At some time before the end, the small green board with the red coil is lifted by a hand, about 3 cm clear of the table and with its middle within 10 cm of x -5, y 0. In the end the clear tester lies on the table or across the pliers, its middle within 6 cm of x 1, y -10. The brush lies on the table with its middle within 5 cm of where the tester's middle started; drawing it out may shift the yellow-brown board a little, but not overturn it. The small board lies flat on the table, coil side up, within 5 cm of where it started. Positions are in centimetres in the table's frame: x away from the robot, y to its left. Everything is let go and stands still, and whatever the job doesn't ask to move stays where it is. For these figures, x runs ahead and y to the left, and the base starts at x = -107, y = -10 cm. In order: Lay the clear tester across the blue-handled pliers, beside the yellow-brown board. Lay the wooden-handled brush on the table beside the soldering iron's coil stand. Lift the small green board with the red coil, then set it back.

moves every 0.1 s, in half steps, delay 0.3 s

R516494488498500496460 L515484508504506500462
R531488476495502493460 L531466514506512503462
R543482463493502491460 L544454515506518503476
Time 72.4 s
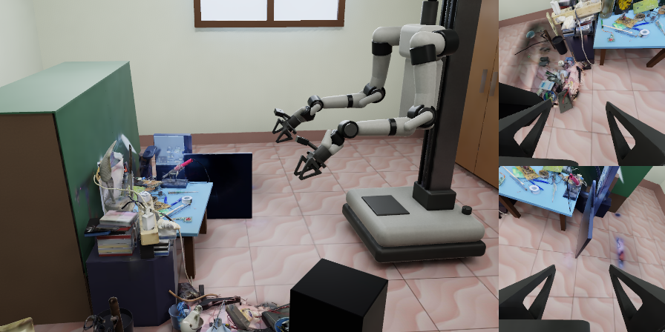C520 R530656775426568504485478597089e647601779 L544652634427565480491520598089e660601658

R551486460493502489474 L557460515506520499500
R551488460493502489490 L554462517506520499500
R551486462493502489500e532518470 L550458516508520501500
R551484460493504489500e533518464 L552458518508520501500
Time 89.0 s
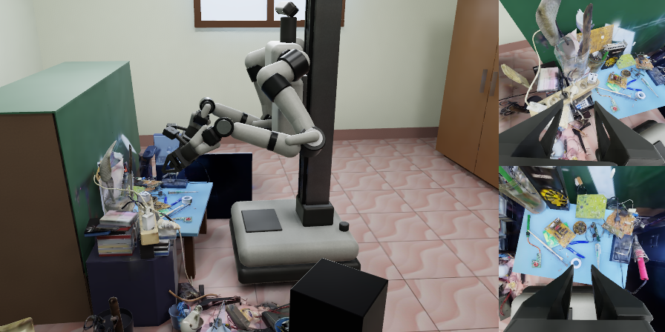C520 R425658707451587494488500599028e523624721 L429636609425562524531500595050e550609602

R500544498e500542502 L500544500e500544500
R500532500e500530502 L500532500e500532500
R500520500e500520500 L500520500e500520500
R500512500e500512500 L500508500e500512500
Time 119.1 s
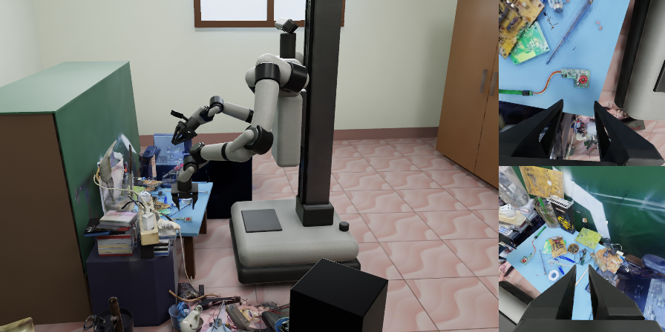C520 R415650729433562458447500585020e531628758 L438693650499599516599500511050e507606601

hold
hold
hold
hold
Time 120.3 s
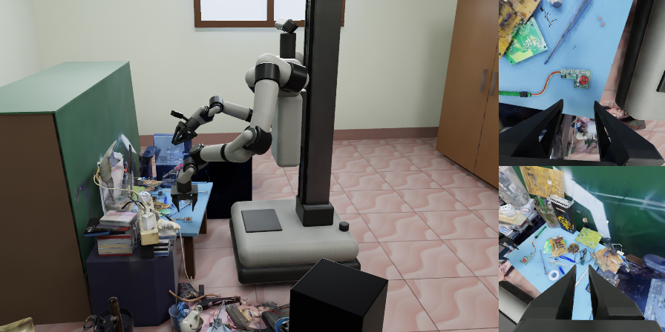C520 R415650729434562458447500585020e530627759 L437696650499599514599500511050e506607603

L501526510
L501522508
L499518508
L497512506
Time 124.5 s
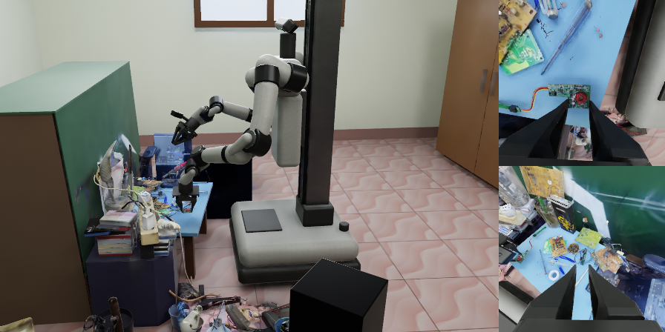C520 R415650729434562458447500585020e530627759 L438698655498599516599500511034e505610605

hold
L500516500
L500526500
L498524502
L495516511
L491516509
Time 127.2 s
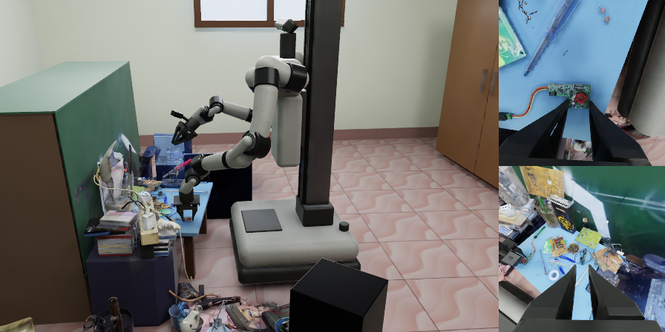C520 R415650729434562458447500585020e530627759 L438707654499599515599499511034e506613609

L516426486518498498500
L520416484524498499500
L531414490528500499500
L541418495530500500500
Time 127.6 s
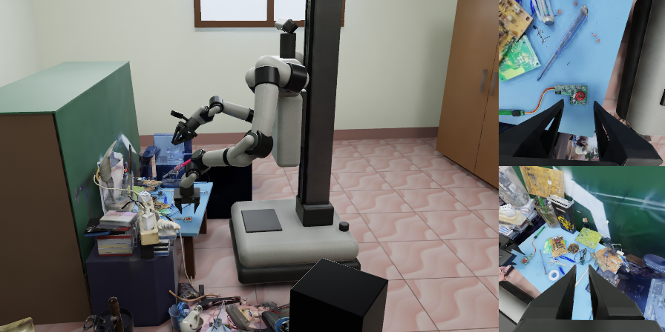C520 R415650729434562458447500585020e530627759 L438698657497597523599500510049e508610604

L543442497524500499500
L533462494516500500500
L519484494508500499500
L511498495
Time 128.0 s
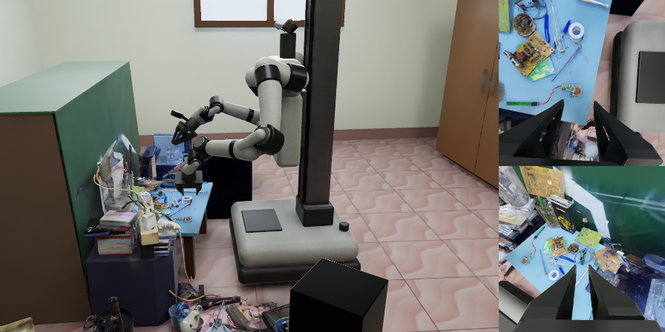C520 R415650729434562458447500585020e530627759 L442679657495590543599501511049e515603592

L506504497
L506504497
L504504497
L504504497
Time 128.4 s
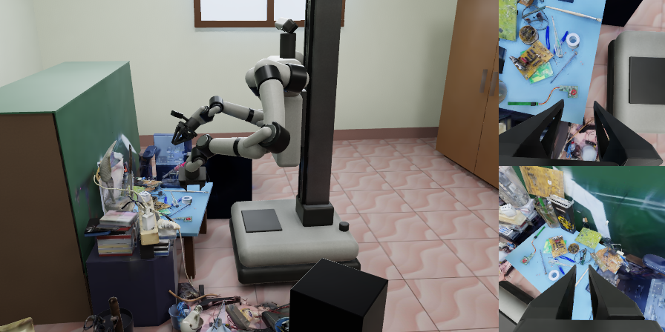C520 R415650729434562458447500585020e530627759 L445675657494587548599501510049e519601589

L502502498
hold
hold
hold
hold
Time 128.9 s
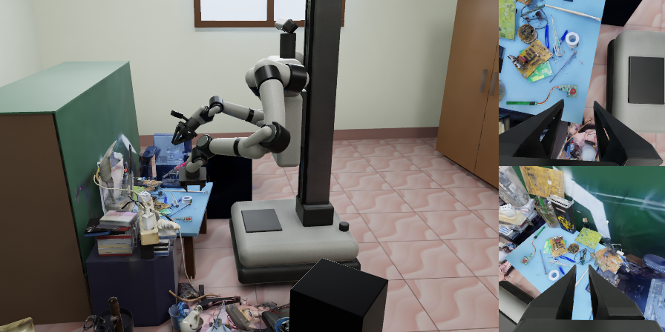C520 R415650729434562458447500585020e530627759 L445675656495587548599500511049e519601589

hold
hold
hold
hold
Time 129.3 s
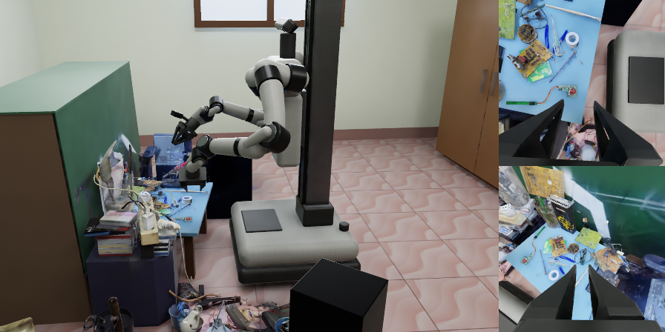C520 R415650729434562458447500585020e530627759 L445675656495587548599500511049e519601589

hold
hold
hold
hold
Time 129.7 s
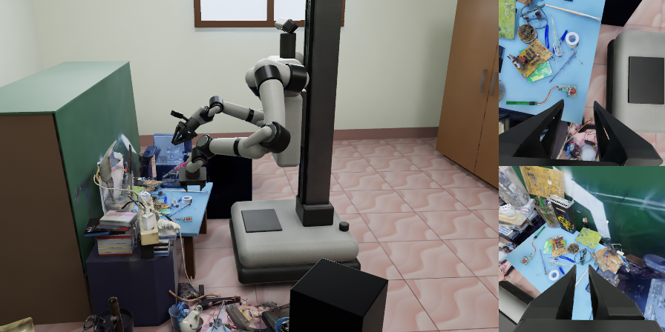C520 R415650729434562458447500585020e530627759 L445675656495587548599500511049e519601589

hold
hold
hold
hold
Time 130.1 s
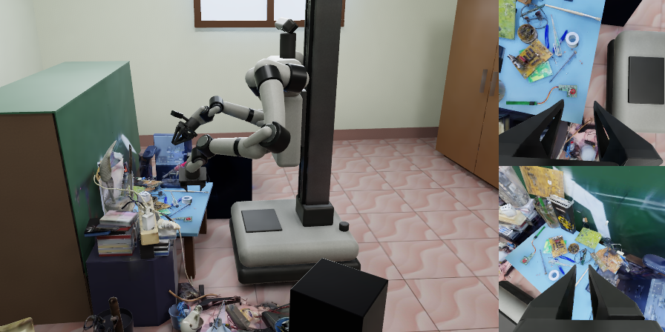C520 R415650729434562458447500585020e530627759 L445675656495587548599500511049e519601589

done
